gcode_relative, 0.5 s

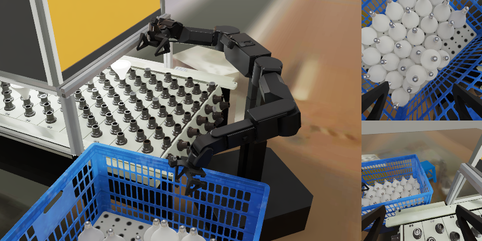R 483 2 478, 78 53 -33, 56 -83 0, 98. L 518 523 174, 47 3 -88, 6 -100 -1, 88. Camera 880 1477 1156, -29 -77 -56, -94 35 0

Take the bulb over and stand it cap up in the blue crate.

M2
